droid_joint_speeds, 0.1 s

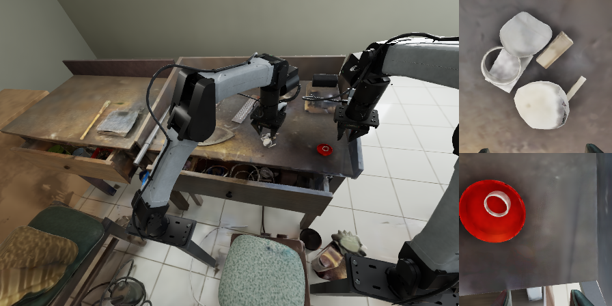R joints 16 113 94 -72 0 24, 353 -207 100, -2 0 -100, -13 -99 0, 28. L joints -36 138 126 -79 0 -19, 374 33 62, -2 1 -100, -30 -95 -1, 46. Camera -94 -3 559, 57 24 -79, 23 -96 -12

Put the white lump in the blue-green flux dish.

[-0.02, 0.06, 0.08, -0.09, -0.06, -0.03, 0.72, 0.00, -0.01, -0.10, 0.05, -0.03, -0.03, 0.52]
